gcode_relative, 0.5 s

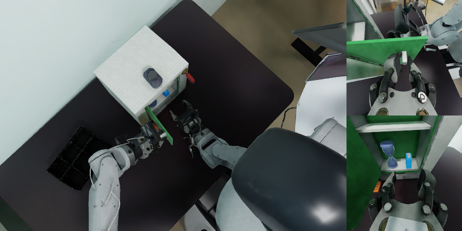R 437 -77 115, 98 -11 -17, -12 -99 0, 59. L 382 56 210, -17 -85 -50, -98 20 0, 12. Camera 253 126 1334, 14 -13 -98, -70 -71 0

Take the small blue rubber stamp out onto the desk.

T1 G91 G1 X-1.9 Y-1.8 Z-14.7 A0.0 B0.6 C0.0 S59.0
T2 G91 G1 X0.0 Y0.0 Z0.0 A0.0 B0.0 C0.0 S0.0
